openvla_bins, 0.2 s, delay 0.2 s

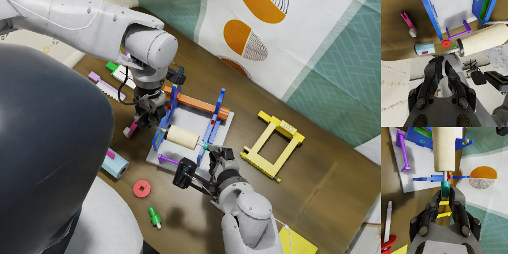R 63 60 966, -23 -53 82, 28 -84 -46, 18. L -103 -8 959, -7 67 74, 79 49 -36, 1. Camera 1105, 0 -33 -94

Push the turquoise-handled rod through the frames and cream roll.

128 128 128 128 128 128 0 124 127 131 128 128 128 2
